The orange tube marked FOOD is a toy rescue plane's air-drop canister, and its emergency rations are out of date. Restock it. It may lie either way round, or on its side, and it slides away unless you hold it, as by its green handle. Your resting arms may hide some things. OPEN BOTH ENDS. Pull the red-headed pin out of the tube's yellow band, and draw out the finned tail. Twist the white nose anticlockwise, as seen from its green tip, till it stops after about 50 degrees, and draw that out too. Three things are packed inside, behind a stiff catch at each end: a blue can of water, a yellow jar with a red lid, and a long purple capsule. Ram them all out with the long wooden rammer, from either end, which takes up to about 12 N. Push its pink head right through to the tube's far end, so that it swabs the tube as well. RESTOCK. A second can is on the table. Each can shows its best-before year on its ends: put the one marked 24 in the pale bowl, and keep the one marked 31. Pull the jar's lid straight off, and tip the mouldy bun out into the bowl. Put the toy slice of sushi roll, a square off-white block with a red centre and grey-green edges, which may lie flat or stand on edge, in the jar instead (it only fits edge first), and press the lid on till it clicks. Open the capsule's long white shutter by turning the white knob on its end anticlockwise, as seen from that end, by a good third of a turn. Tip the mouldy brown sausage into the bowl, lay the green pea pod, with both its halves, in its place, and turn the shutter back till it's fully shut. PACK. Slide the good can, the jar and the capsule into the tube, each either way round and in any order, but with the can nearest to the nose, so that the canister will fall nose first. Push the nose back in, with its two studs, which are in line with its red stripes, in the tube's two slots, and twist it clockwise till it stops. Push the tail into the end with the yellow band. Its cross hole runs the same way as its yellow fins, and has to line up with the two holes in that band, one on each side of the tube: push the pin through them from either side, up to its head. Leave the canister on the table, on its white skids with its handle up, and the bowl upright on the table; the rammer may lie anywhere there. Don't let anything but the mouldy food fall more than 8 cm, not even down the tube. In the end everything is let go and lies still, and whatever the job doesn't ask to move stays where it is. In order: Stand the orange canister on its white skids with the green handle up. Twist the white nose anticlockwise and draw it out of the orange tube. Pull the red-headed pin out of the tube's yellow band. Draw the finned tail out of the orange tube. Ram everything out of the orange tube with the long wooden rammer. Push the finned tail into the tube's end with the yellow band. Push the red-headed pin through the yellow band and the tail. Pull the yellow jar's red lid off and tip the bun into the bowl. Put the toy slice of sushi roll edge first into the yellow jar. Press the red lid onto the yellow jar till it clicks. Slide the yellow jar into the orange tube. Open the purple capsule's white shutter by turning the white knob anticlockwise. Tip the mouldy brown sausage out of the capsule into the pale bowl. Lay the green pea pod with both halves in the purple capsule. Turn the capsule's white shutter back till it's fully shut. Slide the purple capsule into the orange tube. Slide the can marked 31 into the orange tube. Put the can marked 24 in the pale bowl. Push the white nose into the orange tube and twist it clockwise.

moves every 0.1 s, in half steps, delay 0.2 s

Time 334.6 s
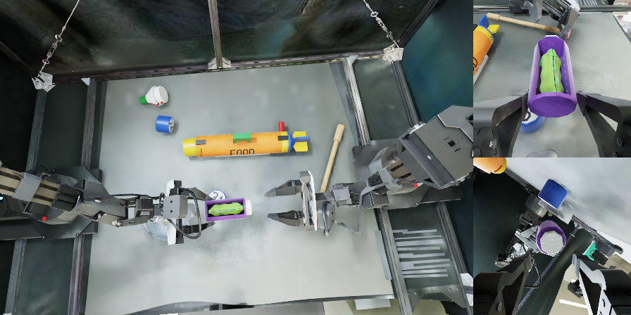C571 R516682278401506488513561422052 L483684276588547508492500600052

R487508500515502511500
R486506502508502506500
R490506502
R496504505
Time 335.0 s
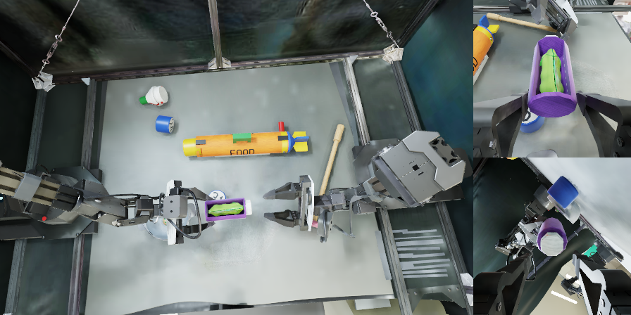C571 R513682277401497490506570429052 L483684276588547508492500600052

R498504508
R501504507
R501504507
R501504507
R501506507
R501504507
R501504507
R501506507
R501506507
R501504507
R501504507
R490506507
R482506505500502500500
R473506505499502502500
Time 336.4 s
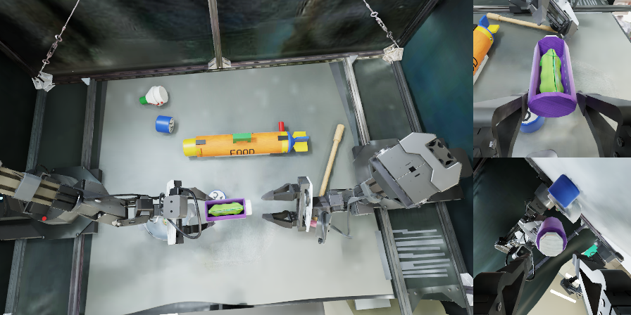C571 R512682277401497489505571430052 L483684276588547508492500600052

R471506506
R472504507
R477506507
R482504505
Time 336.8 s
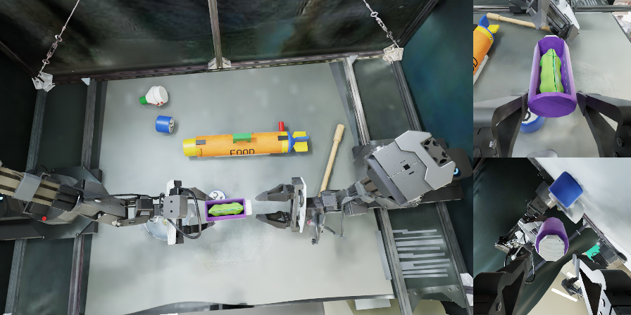C571 R508682277401495490504571429052 L483684276588547508492500600052

R485504504
R485502504
R482502505
R486502507
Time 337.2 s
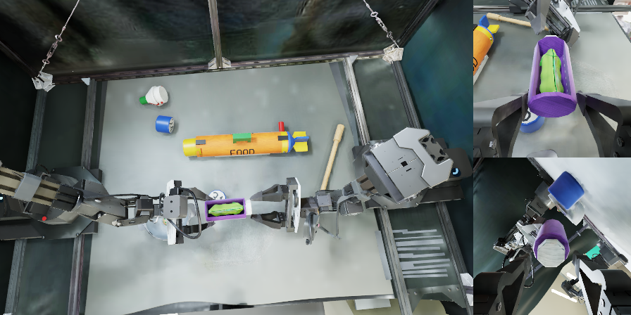C571 R505682276401495490504571430052 L483684276588547508492500600052

R490500507
R493500506
R496500505
R497500505
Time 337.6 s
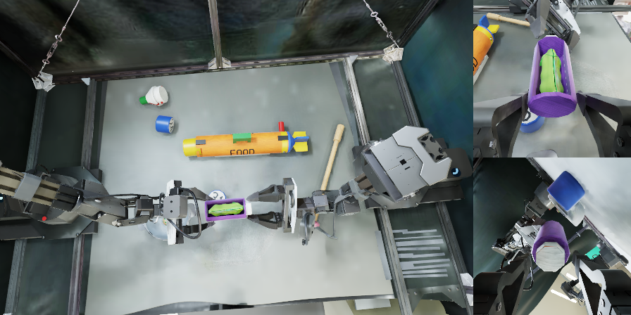C571 R503683276401496490504571430052 L483684276588547508492500600052

R499500506
R499500506
R499500506
R499500506
R499500506
R499500506
R500500504
hold
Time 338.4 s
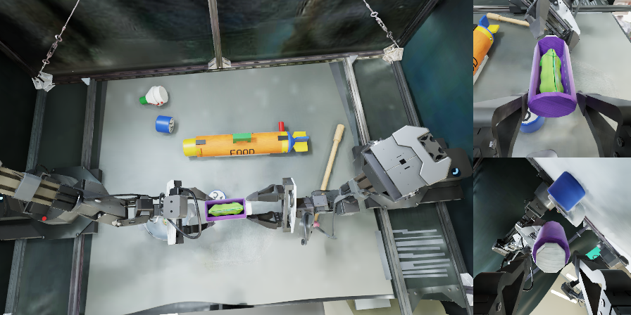C571 R503683277401496490504571430052 L483684276588547508492500600052

hold
hold
R500498500497498501468
R500500500498498499468
R501500503498500499480
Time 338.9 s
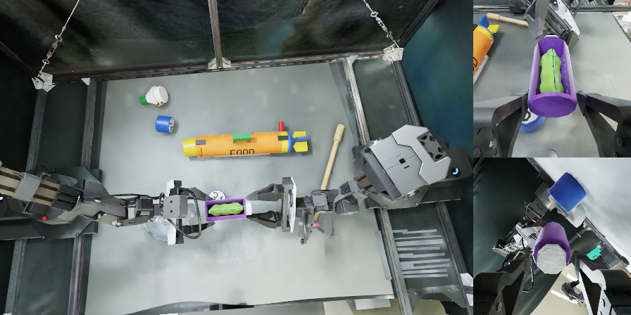C571 R503683277401496490504571429040 L483684276588547508492500600052

R500500500500500500484
R499498502500500500484
R499498502500500500484
R502500501
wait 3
R501500503479500497490
R502500501460498497490
R501500503436496495490
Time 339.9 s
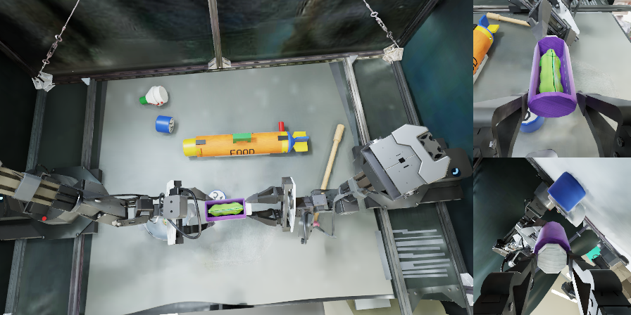C571 R503683277401496490505568426036 L483684276588547508492500600052

R500500500424496493490
R502500501417494493490
R502500501417494493490
R501500503417494493490
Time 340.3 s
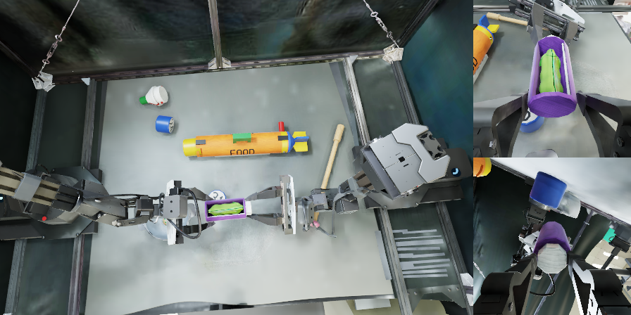C571 R503683277401495490509527404036 L483684276588547508491500600052

R500500500417494493490
R501500498417494493490
R501502498417494493490
R501502498417494493490
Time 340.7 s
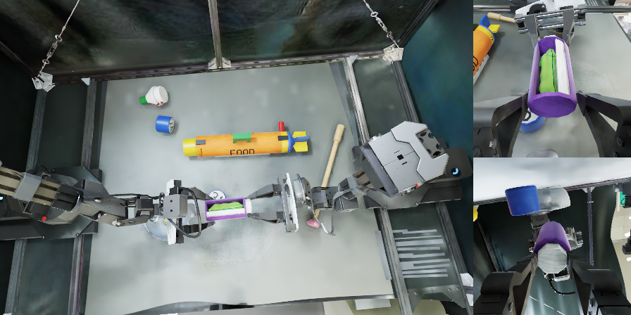C571 R503682277401495490511472405036 L483684276588547508491500600052

R501500498417494493490
R502500496419494493490
R502502496419492493490
R501500498419492493490
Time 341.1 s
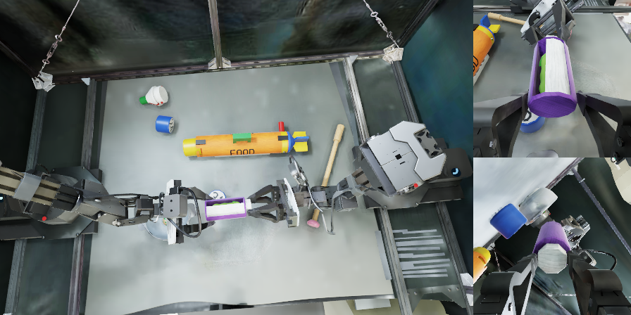C571 R503682278401495491510425435036 L483684276588547508491500600052

R500502496419492493490
R500500496423494495490
R500500496426496494490
R499500497451496497490
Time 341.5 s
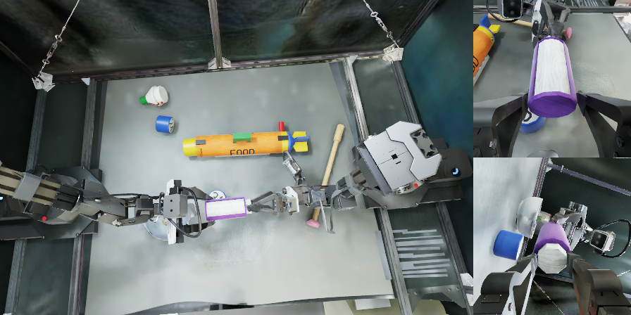C571 R503683278401495490506401484036 L483684276588547508491500600052

R500498496474498499490
R499500497491500500490
R499500497499500502490
hold
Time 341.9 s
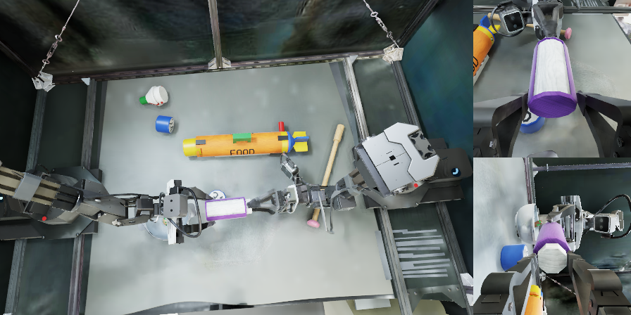C571 R503682278401495490504400506036 L483684276588547508491501600052

hold
hold
hold
hold
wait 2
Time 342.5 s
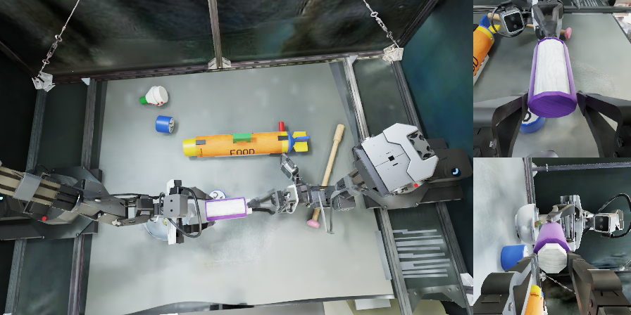C571 R503683277401495490505400506036 L483684276588547508491500600052

hold
hold
R499498497500500500517
R498500499500500500517
R500500500500500500513
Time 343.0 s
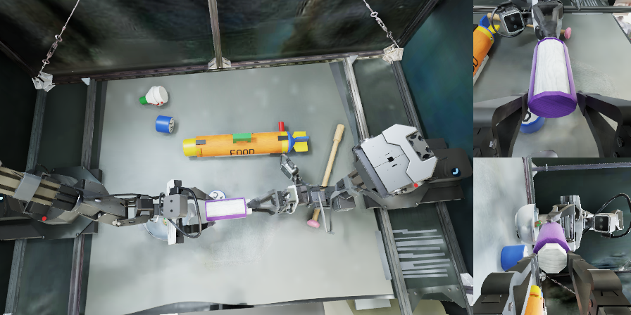C571 R503683277401495490505400506039 L483684276588547508492499600052

L500500504
L500500504
L500500504
hold
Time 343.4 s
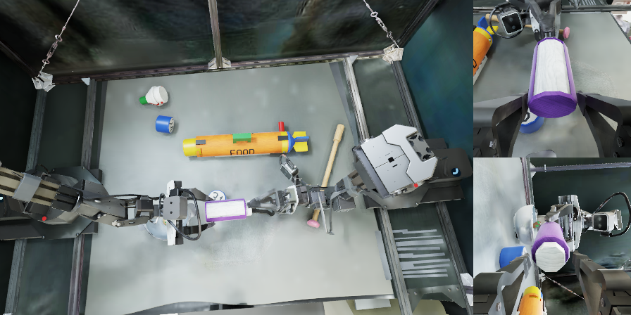C571 R503682277401494490506400507052 L483684275588547507492499600052

hold
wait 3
R513500501 L487492514
R525502503 L476486524498500499490
R537504506505498498500 L457476540496502498490
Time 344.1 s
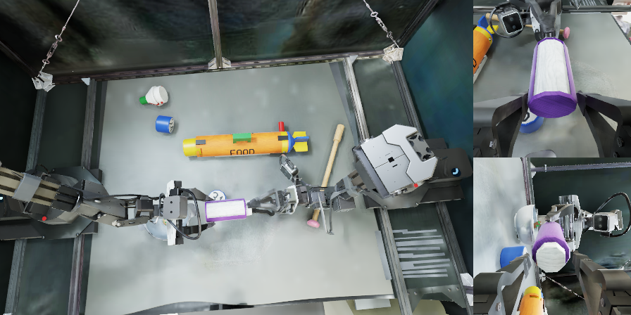C571 R503682277401494490505400507052 L482684276588548507492500600052

R543504507508496497500 L445472547497504497490
R538504509508498497500 L450476541
R534500512511496494500 L447484539501502498490
R534498516516494494500 L440488538501504498490
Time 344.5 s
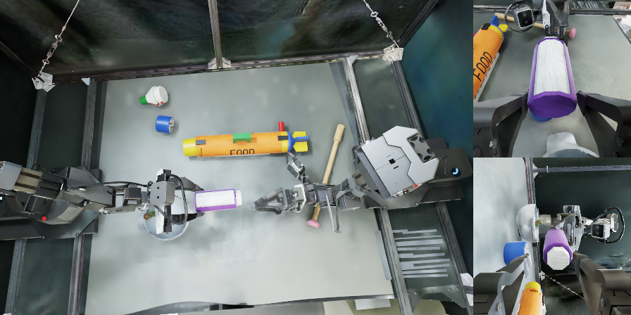C571 R509683278401495489504400503052 L474680284588546506492503600052

R531494519518494495500 L441490541
R526492530526492492500 L440494545501502498490
R522490534532488488500 L436498543
R518488542535486486500 L438502544
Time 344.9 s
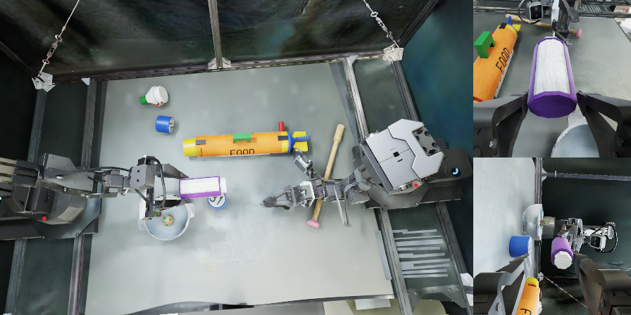C571 R514683280401501484500400491052 L464678291589545505492505600052

R517488543537486486500 L441506541504504502490
R516488541539484487500 L445510538504504502490
R515488540539482487500 L445512538504504500490
R513488543540482485500 L447516533504506502490
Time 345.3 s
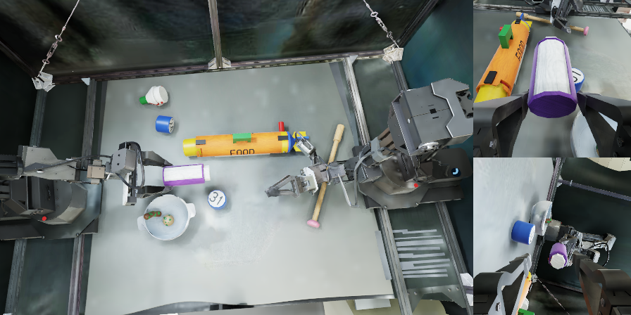C571 R516680288404513477494405469052 L454678299590544505492506599052

R511490547543482484500 L448520531
R503490550544484485500 L449522529501506503490
R497488554543484487500 L450524527
R494486557543484487500 L451528530495502502490
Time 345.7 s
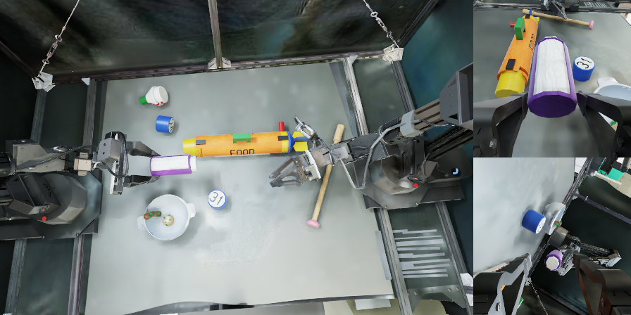C571 R519678296408528472491417446052 L445680306590544504494503600052

R491486562545486488500 L453530529494502504490
R488486563545486488500 L452534533493504501490
R485488561543486487500 L453536535496504500490
R482488562543486487500 L455540545495502497490
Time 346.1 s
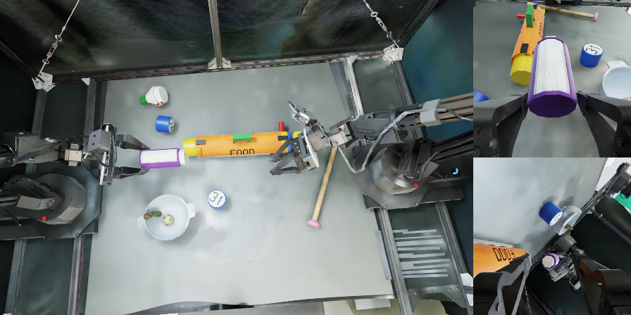C571 R518677305414543472491435425052 L436685311589545501496506600052

R482488562545488488500 L458544547495502496490
R480488561545488488500 L471550544494502495490
R477490560543488487500 L481552540494502495490
R474492556543488487500 L498546528495502496490
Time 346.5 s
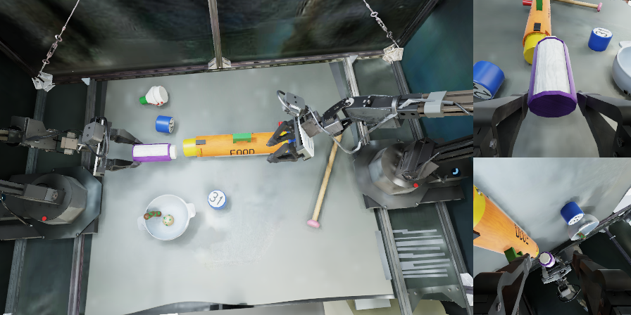C571 R516676314421557477495457410052 L428693319590544499497508600052

R475496554543488487500 L508538521
R471502548541488488500 L515524511
R468506540538488489500 L515512505
R460514530532490493500 L512506499
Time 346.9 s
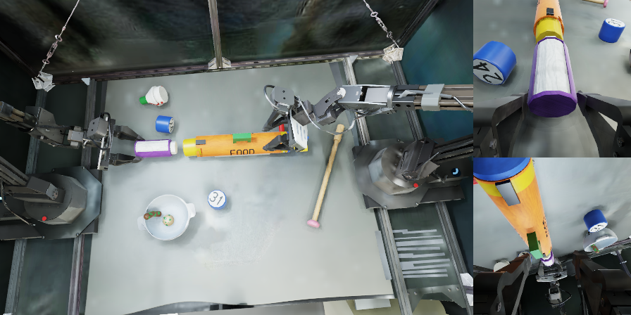C571 R514676323428568487500482402052 L428700324591542498497511599052

R454518523526492497500 L507504499
R456522515514496498500 L503502497
R460518510508500502500
R464514507
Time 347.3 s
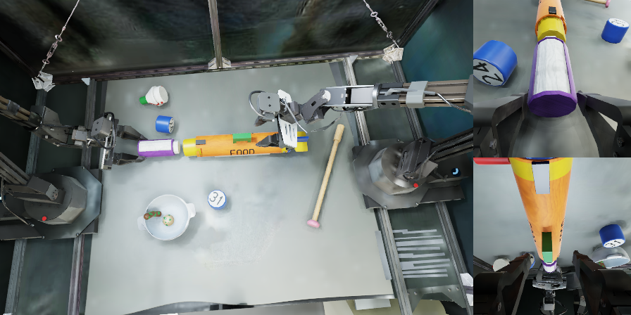C571 R508681326432573493506497400052 L429700324591542498497511599052

R469508505
R473504505
R475504506
R476504504
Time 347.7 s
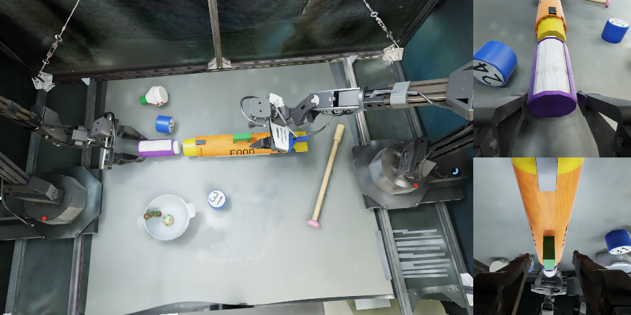C571 R505684326433574494507499400052 L430700324591542498497510599052

R476504504
R480500504
R480498504
R482498505
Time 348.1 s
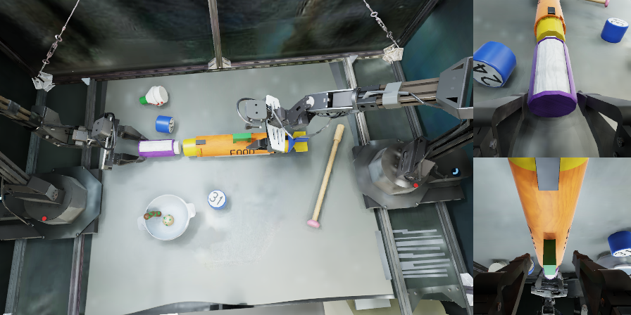C571 R503686326433574494507499400052 L430700324591542498498510599052

R485496504
R487494505
R488492503
R487490505
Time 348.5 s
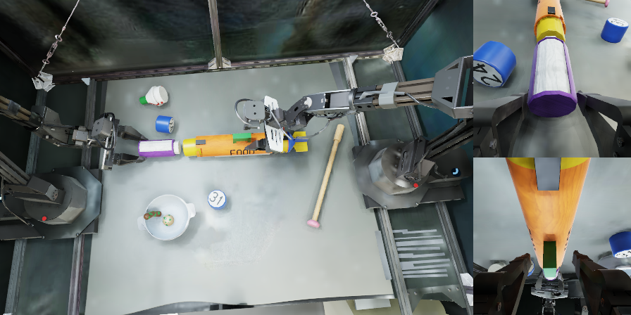C571 R502687326433574495506498400052 L430700324591542498498510599052

R488490503
R489492504
R489492504
R489492504
R489492504
R489492504
R489492504
R489492504
R489492504
R492494503
R494496504
R497498503
hold
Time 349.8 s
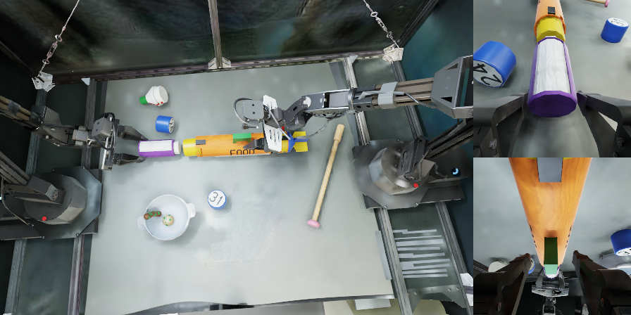C571 R501686327432573495506499400052 L430700324591542498498510599052

hold
hold
R500500500500500500460
R500500500500500500460
R500498500500500500462
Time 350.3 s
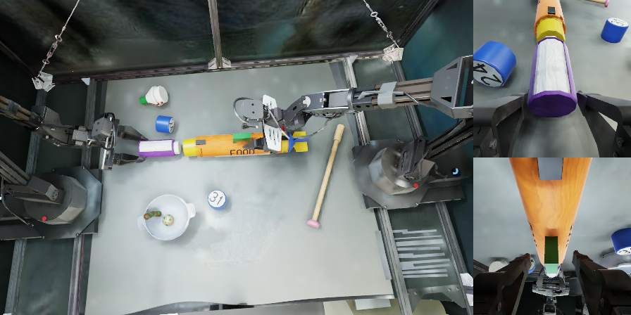C571 R501686327432573495506499400039 L430700324591542498498510599052

R499498502500500500481
R498498499500500500485
R498498499500500500485
R499498502500500500485
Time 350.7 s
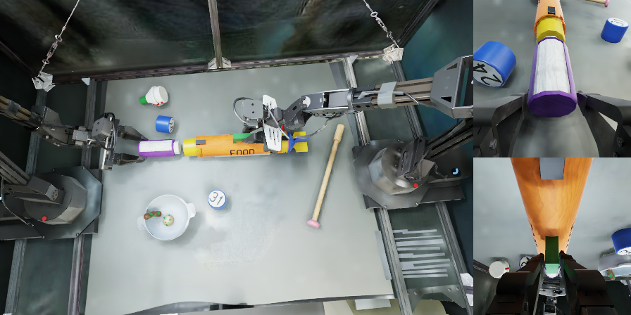C571 R501686327432573495506499400016 L430700324591542498498510599052

hold
hold
hold
hold
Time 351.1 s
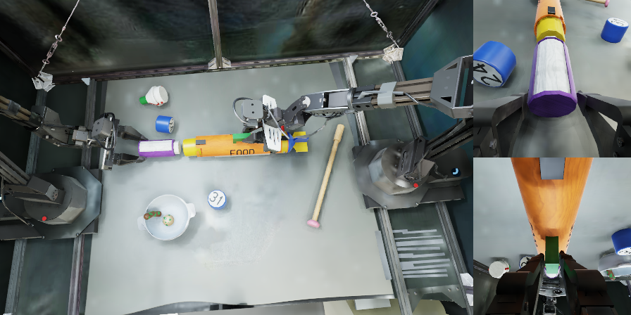C571 R501686327432573495506499400016 L430700324591542498498510599052

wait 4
L508500502
L517498501501500503490
L530498501503502503490
L539498502507500503490
L541498506510500502490
